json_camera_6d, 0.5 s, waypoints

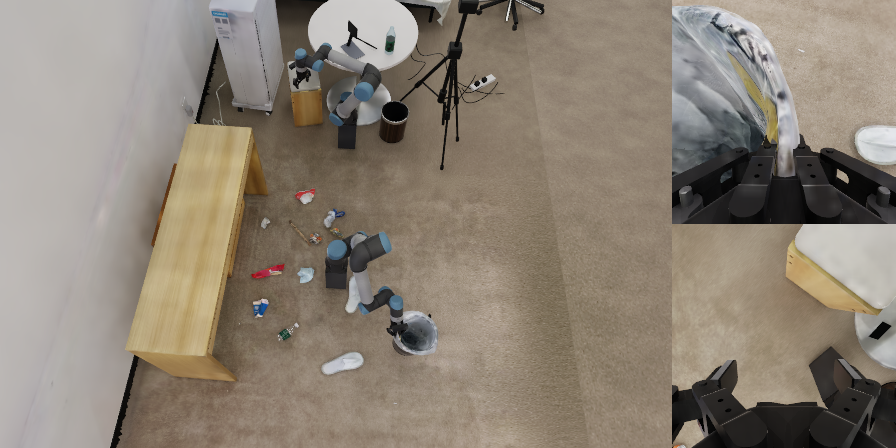R -238 -988 3315, -2 43 90, 72 -61 31, 85. L 366 672 2798, 9 83 56, -98 17 -9, 7. Camera 3136, 0 -45 -89
{"right": {"position": [-0.238, -0.988, 3.315], "rotation": [-0.689, -0.661, 0.297, 0.724, -0.615, 0.311], "gripper": 0.085}, "left": {"position": [0.366, 0.672, 2.798], "rotation": [0.171, 0.537, -0.826, -0.981, 0.170, -0.093], "gripper": 0.007}}

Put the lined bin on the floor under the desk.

{"right": {"position": [-0.238, -0.988, 3.315], "rotation": [-0.689, -0.661, 0.297, 0.724, -0.615, 0.312], "gripper": 0.085}, "left": {"position": [0.368, 0.663, 2.776], "rotation": [0.164, 0.537, -0.828, -0.982, 0.171, -0.084], "gripper": 0.000}}
